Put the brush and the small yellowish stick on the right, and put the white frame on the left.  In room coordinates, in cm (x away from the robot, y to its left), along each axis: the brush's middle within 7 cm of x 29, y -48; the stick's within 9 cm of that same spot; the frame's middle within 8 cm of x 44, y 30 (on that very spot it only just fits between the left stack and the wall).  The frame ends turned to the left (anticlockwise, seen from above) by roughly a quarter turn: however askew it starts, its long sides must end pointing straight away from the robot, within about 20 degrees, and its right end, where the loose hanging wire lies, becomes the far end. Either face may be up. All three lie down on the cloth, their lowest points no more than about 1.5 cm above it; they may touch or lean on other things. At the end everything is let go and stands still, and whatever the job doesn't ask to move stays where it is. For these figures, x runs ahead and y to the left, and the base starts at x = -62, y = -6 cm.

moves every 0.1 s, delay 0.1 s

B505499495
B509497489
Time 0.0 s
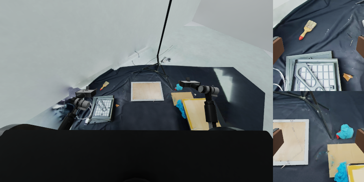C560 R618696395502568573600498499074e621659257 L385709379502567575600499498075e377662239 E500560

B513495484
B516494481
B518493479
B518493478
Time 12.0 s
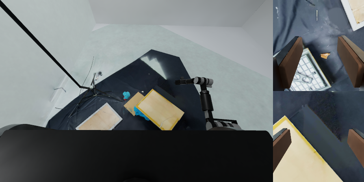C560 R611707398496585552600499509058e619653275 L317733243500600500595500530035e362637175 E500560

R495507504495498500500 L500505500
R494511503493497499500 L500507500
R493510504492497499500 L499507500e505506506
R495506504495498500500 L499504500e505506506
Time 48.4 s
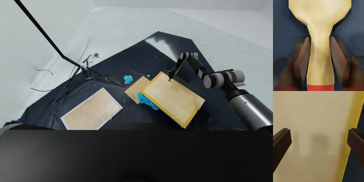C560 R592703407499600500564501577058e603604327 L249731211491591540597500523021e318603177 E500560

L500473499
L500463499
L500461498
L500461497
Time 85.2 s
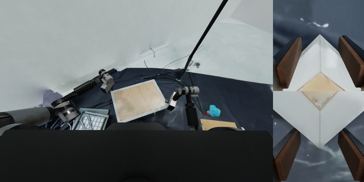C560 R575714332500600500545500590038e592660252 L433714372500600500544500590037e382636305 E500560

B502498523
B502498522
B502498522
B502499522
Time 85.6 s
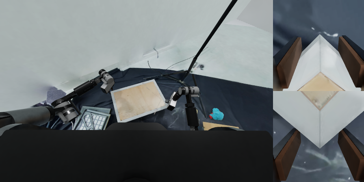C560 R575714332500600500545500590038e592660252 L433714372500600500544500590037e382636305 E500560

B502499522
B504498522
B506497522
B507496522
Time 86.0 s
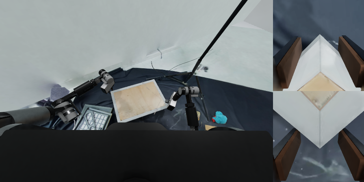C560 R575714332500600500545500590038e592660252 L433714372500600500544500590037e382636305 E500560

B507495522
B507495522
B507495522
B508495522
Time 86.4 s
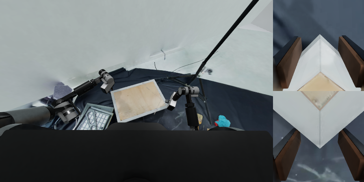C560 R575714332500600500545500590038e592660252 L433714372500600500544500590037e382636305 E500560

B508494522
B508494522
B508494522
B508495522
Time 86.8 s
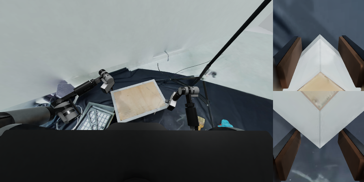C560 R575714332500600500545500590038e592660252 L433714372500600500544500590037e382636305 E500560

B508495522
B507495522
B507495522
B507495522
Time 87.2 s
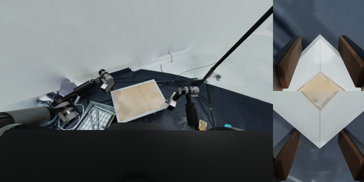C560 R575714332500600500545500590038e592660252 L433714372500600500544500590037e382636305 E500560

B508495522
B508495522
B508494522
B507494522
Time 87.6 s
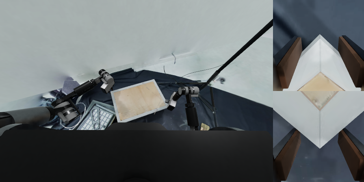C560 R575714332500600500545500590038e592660252 L433714372500600500544500590037e382636305 E500560

B507494522
B507495522
B507495522
B508495522
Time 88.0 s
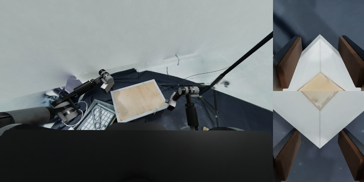C560 R575714332500600500545500590038e592660252 L433714372500600500544500590037e382636305 E500560

B508495522
B508495522
B507495522
B507495522
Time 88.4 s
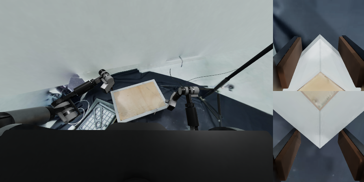C560 R575714332500600500545500590038e592660252 L433714372500600500544500590037e382636305 E500560

B507495522
B507494522
B507494522
B507494522
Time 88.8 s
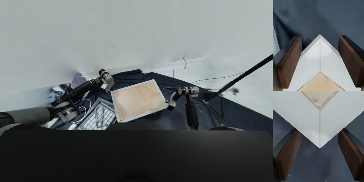C560 R575714332500600500545500590038e592660252 L433714372500600500544500590037e382636305 E500560

B508495522
B508495522
B508495522
B507495522
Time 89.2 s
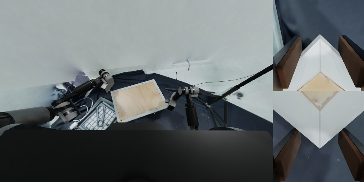C560 R575714332500600500545500590038e592660252 L433714372500600500544500590037e382636305 E500560

B507495522
B507495522
B508495522
B508495522
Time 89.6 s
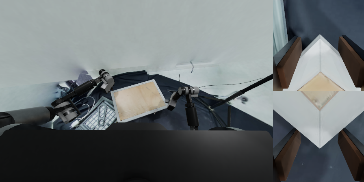C560 R575714332500600500545500590038e592660252 L433714372500600500544500590037e382636305 E500560

B508495522
B508496522
B508496522
B508496522
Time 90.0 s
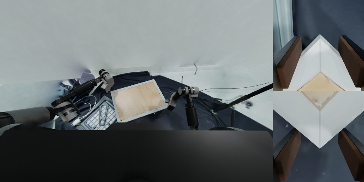C560 R575714332500600500545500590038e592660252 L433714372500600500544500590037e382636305 E500560

B508496521
B508496522
B508496522
B509497522
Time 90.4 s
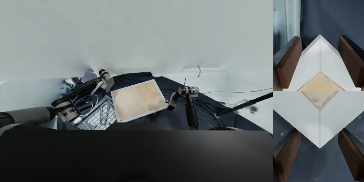C560 R575714332500600500545500590038e592660252 L433714372500600500544500590037e382636305 E500560

B509497522
B509497522
B508496522
B508496522
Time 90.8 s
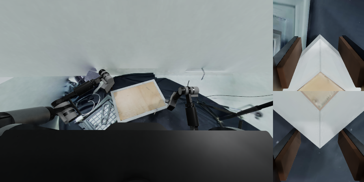C560 R575714332500600500545500590038e592660252 L433714372500600500544500590037e382636305 E500560

B508496522
B509496522
B509497522
B509497522
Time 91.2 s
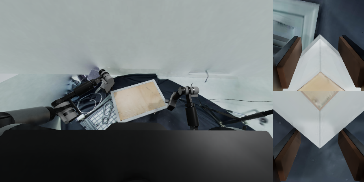C560 R575714332500600500545500590038e592660252 L433714372500600500544500590037e382636305 E500560

B507498516
B505498510
B503499506
hold
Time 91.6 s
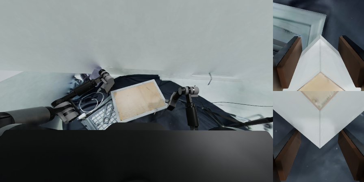C560 R575714332500600500545500590038e592660252 L433714372500600500544500590037e382636305 E500560

hold
hold
hold
R502500503500499500500 L503500498
R505500505500498500500 L505500497500499500500
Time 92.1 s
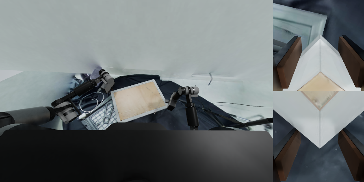C560 R576714332501600500544500590038e593660253 L433713372500600500544500590037e383636305 E500560

R507500507500497501500 L507501497500498500500
R508500508 L508501497500497500500
R509499509500497500500 L508500496
R510499509500497500505 L508500495500498499500
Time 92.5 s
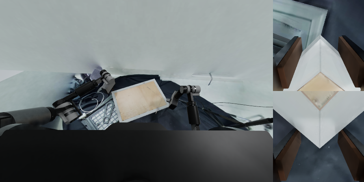C560 R579714335500600500541500591038e595659255 L436713371499600500541500591036e384637305 E500560

R505500506 L506501497
R505500506500498500500 L506501497500498500500
R508500508 L508500496
R506500507500498500500 L507500497500498500500
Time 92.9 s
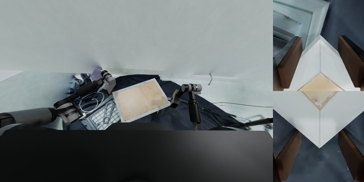C560 R583714338501600500538500592038e598659258 L439714369499600500538500592036e386638304 E500560

R506499507500498501500 L507500497
R508499509501497501500 L508500496500498499500
R507500508 L507500496500498499505
R507500507500497500500 L508501496500498500500
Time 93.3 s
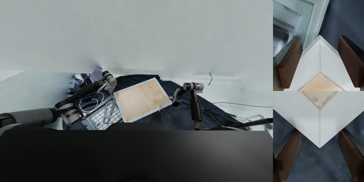C560 R586714341500600500536500593038e600659260 L441713368500600500536500593036e387638303 E500560

R509500509500497500500 L509501496500497500500
R508500509 L509500496
R507500508500497500500 L509500496500498499500
R508500509500497501500 L509501496500497499500
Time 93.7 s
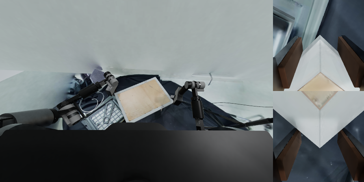C560 R591714345501600500532500595037e603658264 L444714366500600500532500595036e390639302 E500560

R508499509500497501500 L509501496
R508499509 L509500495500498500500
R509500510500497500500 L510500495500497500500
R508500509500497500500 L510500496
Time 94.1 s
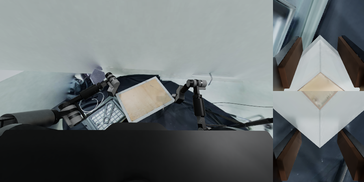C560 R594714348500600500529500596037e606657267 L447714365500600500529500596035e392640301 E500560

R508500509500497500500 L510500496500498500500
R508500509500497501500 L510501495500497500500
R507499509500497501500 L509501495
R508499509501497500500 L510501495500498499500
